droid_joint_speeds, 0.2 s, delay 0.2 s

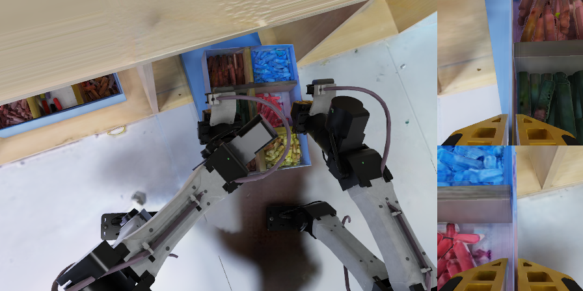R joints 11 62 43 -27 4 4, 309 -178 143, 69 8 -72, 11 -99 -1, 4. L joints -49 80 56 -38 -35 -47, 284 49 136, 69 9 -72, 12 -99 -1, 4. Camera 137 154 784, 10 -18 -98, -2 -98 18

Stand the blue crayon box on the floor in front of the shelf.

[-0.65, -0.27, -0.08, -0.19, -0.39, -0.38, 1.00, -0.27, 0.35, 0.32, -0.07, -0.07, -0.17, 1.00]
